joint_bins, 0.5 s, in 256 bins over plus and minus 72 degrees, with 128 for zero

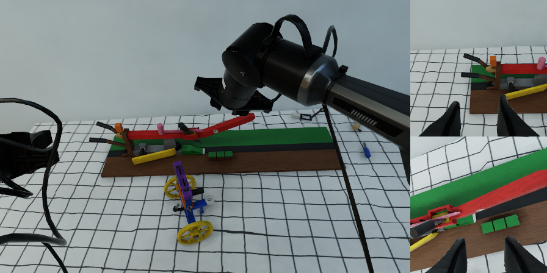R joints 41 113 -111 -18 62 63, 423 -6 214, 56 11 -82, -22 -94 -27, 26. L joints 1 40 -41 0 29 0, 264 293 293, 89 0 -45, -1 -100 -1, 24. Camera -9 26 550, 72 3 -70, 0 -100 -5

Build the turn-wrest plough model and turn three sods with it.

105 144 115 125 125 147 68 128 128 128 128 128 128 60
